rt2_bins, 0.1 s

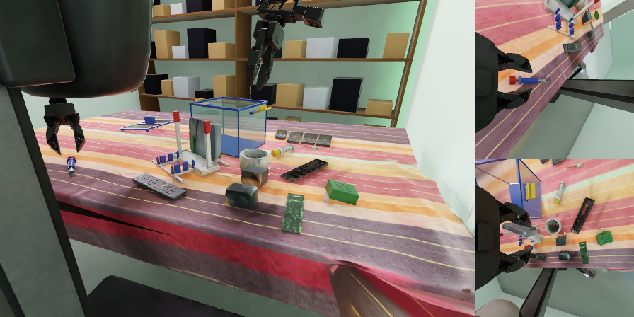R 329 -240 249, -26 22 -94, -94 15 29, 58. L 162 307 56, -47 -55 -69, -76 65 0, 40. Camera -361 -415 321, 88 28 -38, 31 -95 0

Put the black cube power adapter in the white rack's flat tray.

0 128 128 128 128 128 128 93 128 128 129 128 128 128 145
